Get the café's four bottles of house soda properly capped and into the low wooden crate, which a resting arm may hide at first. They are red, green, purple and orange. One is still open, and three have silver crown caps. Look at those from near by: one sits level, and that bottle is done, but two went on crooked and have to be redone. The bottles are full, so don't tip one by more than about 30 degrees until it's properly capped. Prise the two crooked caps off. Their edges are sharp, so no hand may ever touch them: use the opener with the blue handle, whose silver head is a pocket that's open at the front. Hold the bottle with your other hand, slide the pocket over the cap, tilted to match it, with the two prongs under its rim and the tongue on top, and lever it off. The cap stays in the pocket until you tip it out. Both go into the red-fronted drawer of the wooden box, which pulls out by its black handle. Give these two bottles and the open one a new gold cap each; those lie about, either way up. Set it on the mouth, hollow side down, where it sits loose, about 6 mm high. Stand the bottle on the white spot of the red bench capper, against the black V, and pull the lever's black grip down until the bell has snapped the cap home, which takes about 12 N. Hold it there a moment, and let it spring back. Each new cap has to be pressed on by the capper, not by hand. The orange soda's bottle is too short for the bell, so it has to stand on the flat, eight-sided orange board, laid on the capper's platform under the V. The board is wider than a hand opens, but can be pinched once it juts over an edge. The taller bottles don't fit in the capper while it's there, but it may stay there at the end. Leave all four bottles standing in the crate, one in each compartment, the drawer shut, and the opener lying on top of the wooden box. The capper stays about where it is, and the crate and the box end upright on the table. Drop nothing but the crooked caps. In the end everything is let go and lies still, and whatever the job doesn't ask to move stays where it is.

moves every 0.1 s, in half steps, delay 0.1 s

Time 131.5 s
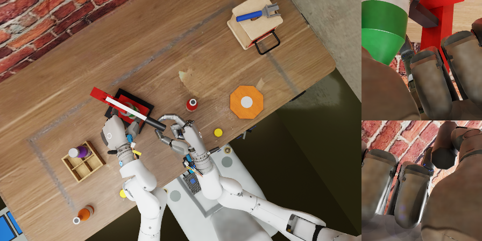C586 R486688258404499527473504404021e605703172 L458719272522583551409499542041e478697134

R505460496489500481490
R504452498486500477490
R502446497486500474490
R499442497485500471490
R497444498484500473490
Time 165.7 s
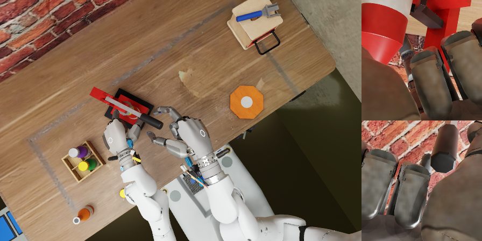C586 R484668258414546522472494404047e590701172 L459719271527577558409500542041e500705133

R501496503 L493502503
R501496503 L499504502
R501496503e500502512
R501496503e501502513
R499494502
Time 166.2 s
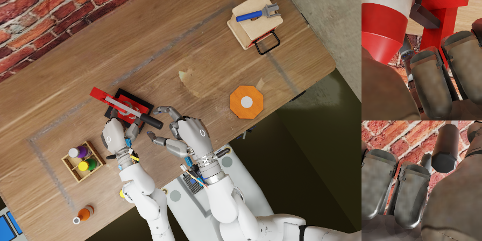C586 R484668258414546522472494404047e590701173 L458720272526577558409500542041e499705133

R500494500
hold
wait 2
R500498500499500502491
R500498500499500502491
R500498500500500500482
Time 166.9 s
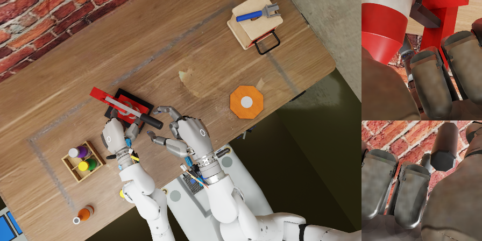C586 R484668258414546522472494404042e590701174 L458720272526577558409499542041e499705133

R500500500500500500482
R500500500500500500482
R500500500500500500486
R498500499500500500487
R498500499500500500492
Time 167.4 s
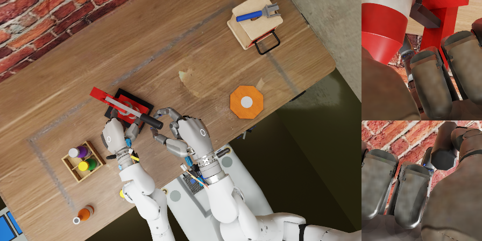C586 R485668259414546522472494404021e591702173 L458720272527577558409499542041e499705133

R498500499500500500492
R504518498507500512492
R508536495512500522490
R509554494512498526490
R509564494510498525490
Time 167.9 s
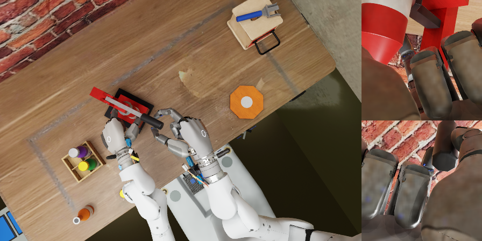C586 R485669259409534525472497404021e597702169 L458720272527577558409499542041e499705133

R506566494509500523490
R503564495510500521490
R501560498508498517490e525506521
R498556499507498514490
R498550499506500509490
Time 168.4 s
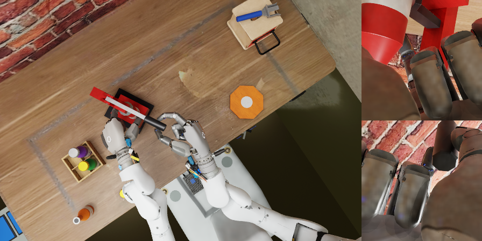C586 R486679258404510527473501404020e607703167 L458720272527577558409500542041e499705133

R497548501506500506490
R497540501
R497542501499498497490
R497544501497498498490
R497546501
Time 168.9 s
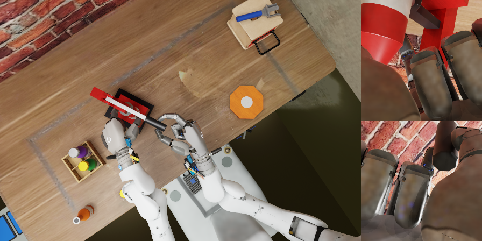C586 R486683258404501528473504404020e606703171 L458720272527577558409500542041e499705133

R497550501498500496490
R497554501
R497550501498498496490
R498540499
R501532498e497498491
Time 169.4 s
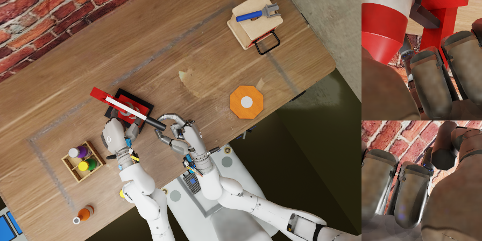C586 R486687258404499527473504404020e606704173 L458720272526577558409499542041e499705133

R501526498e498498489
R501526498
R501526498
R501526498
R501526498
R501526498
R501526498
R501526498
R501526498
R501526498
R501526498
R501502498495500492490
R502478497493500488490
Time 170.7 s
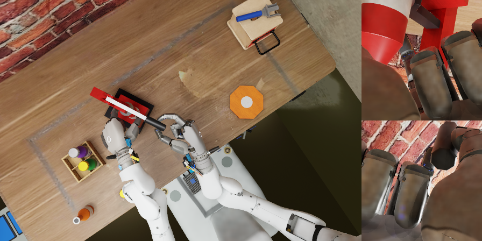C586 R485688258404500527473504404020e605703172 L458720272527577558409500542041e499705133

R504460498489500481490
R502450497486500477490
R502444497486500474490
R499442497484500473490
R497444498484500473490
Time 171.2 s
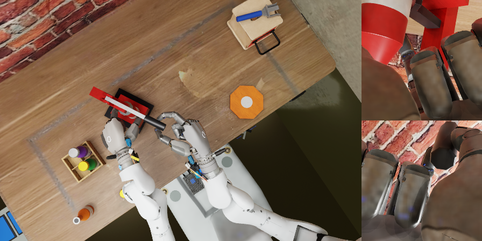C586 R486679258406522526473500404020e605702166 L458720272527577559409499542041e499705133

R493446500485500476490
R490452501487500480490 L514496493
R489456502489500484490e438502570 L529490485
R492470502494500491526e463502554 L548490476
R493482500499498497526 L558496473
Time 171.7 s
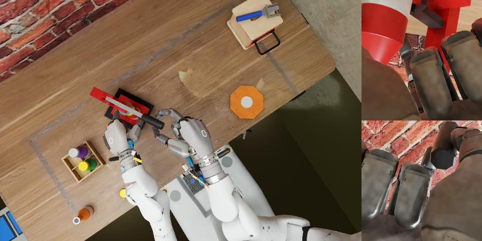C586 R485669259413543523472494404022e594702172 L461718270526577558409499542041e501705131

R520482491502498501517 L562490464
R550474489 L561480456
R541480491 L540480471
R538502496500498496500 L497476475
R544520498501496491500e541504484 L459468471
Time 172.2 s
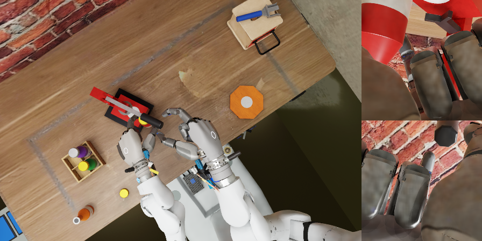C586 R491664257413544522473494404040e596703175 L473715263527577558409500542041e507707124

R557524504502496489500e555504478 L437456464
R541522503498498492500 L454466475
R541530507499498490500 L451468476
R546540510500494488500 L446468473
R556550512501492487500 L429458466
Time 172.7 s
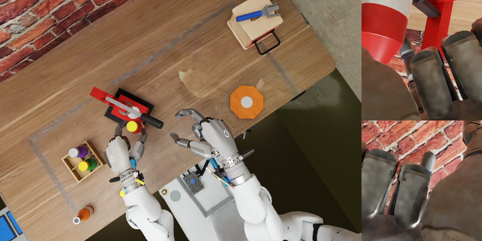C586 R501669257415550519477497403041e606704174 L463708256528577558410501543041e501706121

R541536510502496489500 L449468476e466492486
R541540510501496487500 L449474476502500501490e466490483
R543546511501492484500 L443478470
R551552516500492481500 L422474462501500503490
R537536512501496487500 L442482472
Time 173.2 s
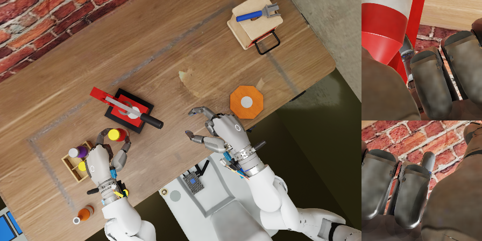C586 R511680259420559514483500401041e622703176 L451702250529576558410501544041e494704117

R535536513503494485500 L439490473
R537546512500492481500 L439492470499502502490
R545552519501492477500 L420490462
R532534513501494484500 L439492473501500503490
R531534515503494485506 L442496472
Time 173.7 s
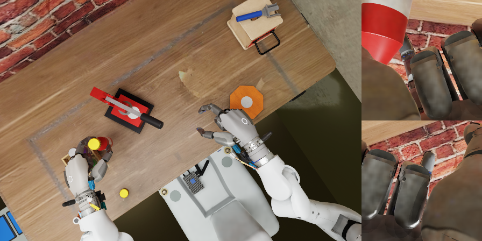C586 R519690262429570509490502401041e634700179 L437699243529577557411500546041e487701114

R534544517501492479506e536486511 L435498468500502500490
R543556523501492477500 L418498461
R531536518501496484500 L437496472499500502490
R531540518499496483500 L442498472e470482488
R535546520501494479500 L437502469500504500490
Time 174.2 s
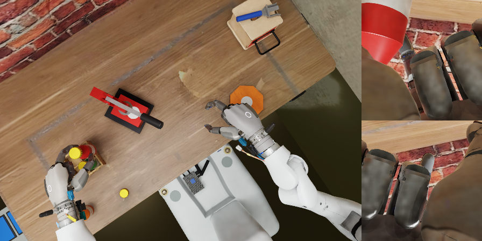C586 R526699265440580505496504400045e641696183 L424698237531576556413500548041e481698111

R542554527501494477500 L420504462
R531538518501496484500 L439502473
R530538519501498484500 L444506473500502500490
R535546523500496478500 L439510470
R541554529499494476500 L420514462500502500490
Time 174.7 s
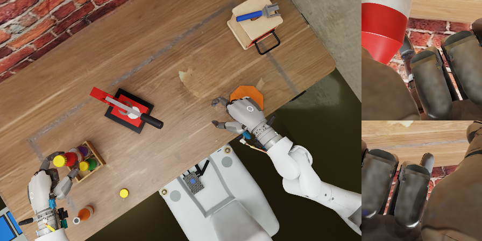C586 R534710270453588503501504400046e647693188 L411700230533576555415500552041e474693110

R529532526501496484500 L442508475
R530536524502498482500 L453526481500502500490
R533546526501496477500 L458546485500508500490
R538554529500496474500 L453560481498508499490
R534550529501496477500 L474568493498506499490
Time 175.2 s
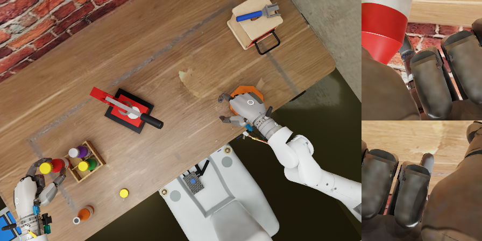C586 R542722275470595501506503400046e650689195 L399706225535577554417499556041e468689112

R530550524501498477500 L497570505498506499490
R525546521501498479500 L512570510499506497490
R518534516501498484500 L509552508501504498490
R516530515500498486500e500488529 L502528504
R515528514500498486500e499490528 L499506502
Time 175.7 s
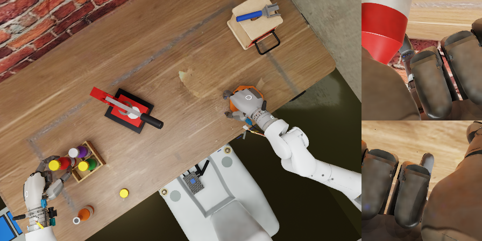C586 R548733280486599500508502400046e651687201 L399721226538577552420499560041e465688116

R514524511501500487500
R511520509501500491500
R507516507500500493500
R507514507500500493500
R505512508502500494500
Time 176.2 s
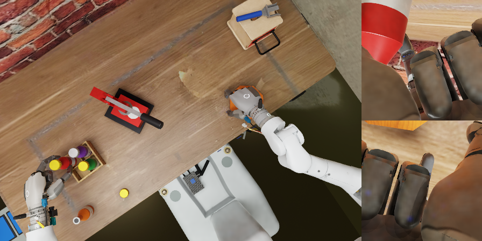C586 R551738281495600500509501400046e650686206 L399721226538577552420500560041e465687117

R506512509502500494500
R507514507500500493500
R506508506
R504502505
R502500504
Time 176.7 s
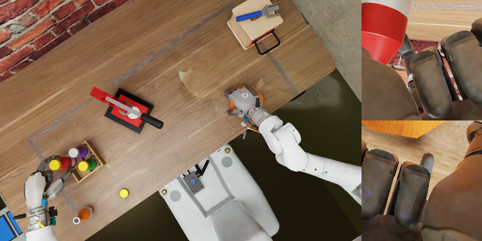C586 R552741282500600500509500400046e649686207 L399721226538577552420499560041e465688117

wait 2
L502506501
L503512502498500503490
L504516500
L506518499
L506522499
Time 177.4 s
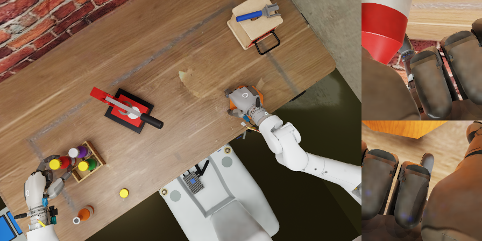C586 R552741283500600500509500400046e649686207 L398722226537577552420498560041e465688117

L504522498
L500518500
L497514501
L496514500
L496514500
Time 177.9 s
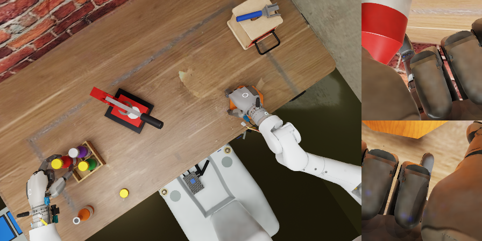C586 R552741283500600500509500400046e649686207 L398725227537577552420498560041e465688118

L498516499
L501520498
L501516498
L503516499
L503518499
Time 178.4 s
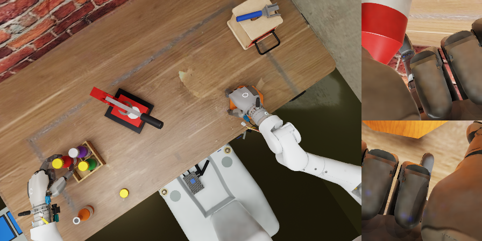C586 R552741283500600501509501400046e649686207 L397728227537577552420498560041e465687119

L503516499
L503516499
L503518499
L504516498
L504518498
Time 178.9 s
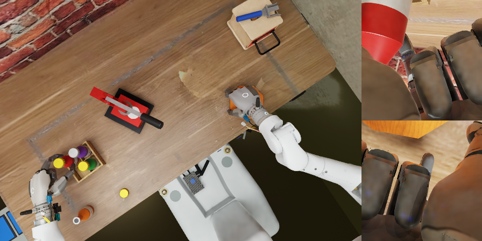C586 R552741283500600501509501400046e649686207 L397730227537577552420498560041e464687120

L503518499
L503516499
L504512500
L503510499
L504512498
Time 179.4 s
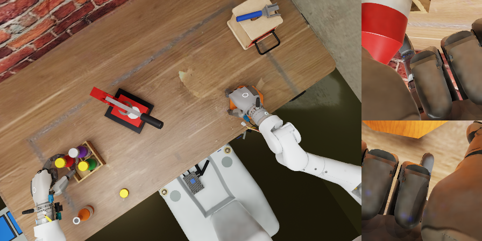C586 R552741283500600501509501400046e649686207 L397732227537577552420498560041e464687121

L504512498
L503512499
L503514499
L503510499
L503508499
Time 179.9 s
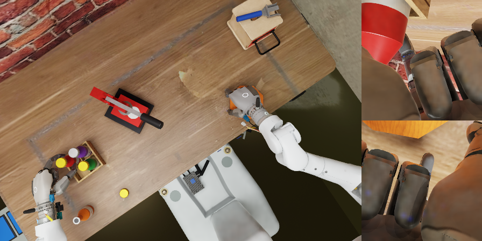C586 R552741283500600501509501400046e649686207 L397734227537577552420498560041e464687121

L503506499
L504506498
L504506498
L504506498
L504506498
L504506498
L503506499
L503506499
L503506499
L503506499
L503506499
L503506499
L503506499
L500500500
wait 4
R500506500
R500512500
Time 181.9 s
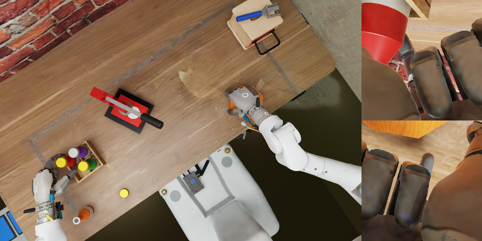C586 R552741283500600501509501400046e649686207 L398734227537577551420499560041e464687121

R499512497
R497516493
R497518493
R498518492
R498516492
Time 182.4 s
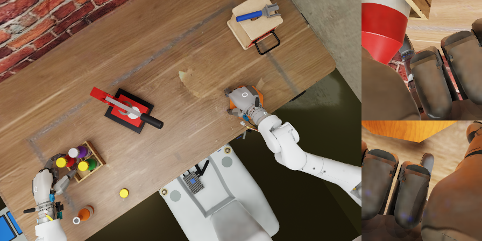C586 R552743284500600501509501400046e649686207 L398734227537577551420499560041e464687121

R498518492
R498518492
R498516492
R498514492
R499514494
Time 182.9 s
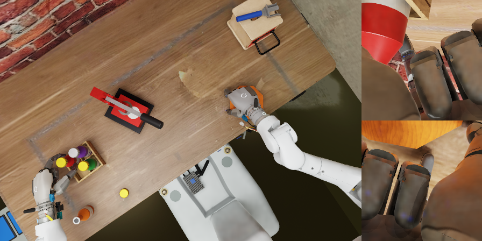C586 R552746284500600501509501400046e649687206 L398734227537577551420499560041e464687121

R500514493
R498514492
R498514492
R500500500500500500500
hold
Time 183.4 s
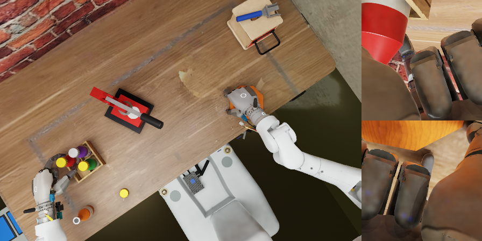C586 R552747284499600502509502400046e648687206 L398734227537577551420499560041e464687121

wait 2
R500502496
R500502493497498501500
R500502493
R501500491496498500500
R505500492
R512500496
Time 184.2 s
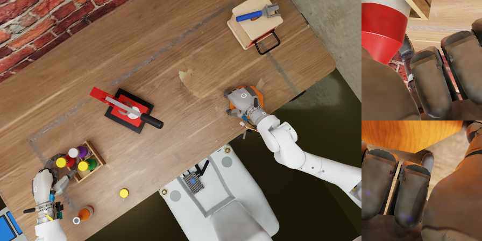C586 R552747283500600500510500400046e649686206 L398734227537577551420499560041e464687121

R516502498
R516502498
R522500495
R529500495
R535502494
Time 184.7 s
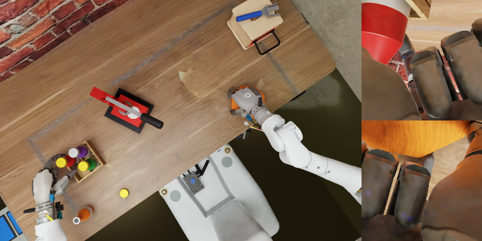C586 R557747283500600500510500400046e652684204 L398734227537577551420499560041e464687121

R536504492
R536506492
R536504492
R536504492
R536504492
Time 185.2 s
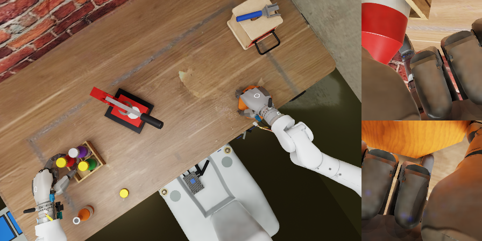C586 R565747283500600500510500400046e658680201 L398734227537577551420499560041e464687121

R536504492
R536504492
R536504492
R537504491
R524504492
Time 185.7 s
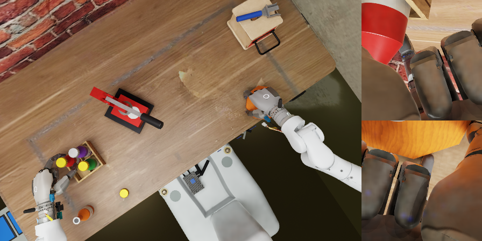C586 R573747282500600500510500400046e663676196 L398734227537577551420499560041e464687121

R520504494
R519502493
R522502495
R513504494
R512504496
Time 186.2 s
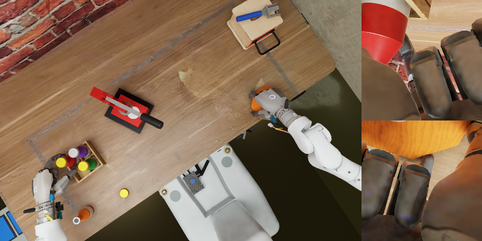C586 R578747282500600500510500401046e666674193 L398734227537577551420499560041e464687121

R513502494
R518504495
R518504495
R515504495
R509504497
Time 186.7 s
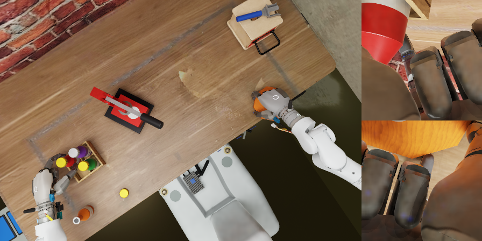C586 R581746281500600500510500401046e667672192 L398734227537577551420499560041e464687121

R505506496
R503506495
R503506495
R503506495
R502506497
R502506497
R502504497
R502504497
R502504497
R502504497
R502504497
R502504497
R502504497
hold
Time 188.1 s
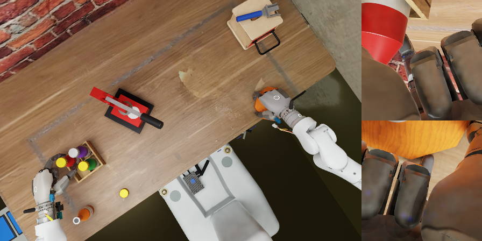C586 R582747281500600499510499401046e668672191 L398734227537577551420499560041e464687121

hold
hold
R493472500 L500502500502500501520
R487446501 L500504500502500501520
R516446498497504505500 L500504500500500500513
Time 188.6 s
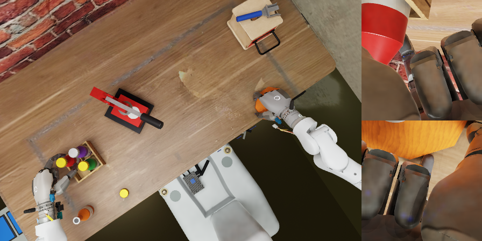C586 R581745280500600498509498400046e668671190 L398734227537578551420498560049e464687121

R549462491495508508500
R572480484490512508500 L498496503
R574488481488512507500 L486488489
R576490482487512509500 L476480475
R578492482489514510500 L468474465
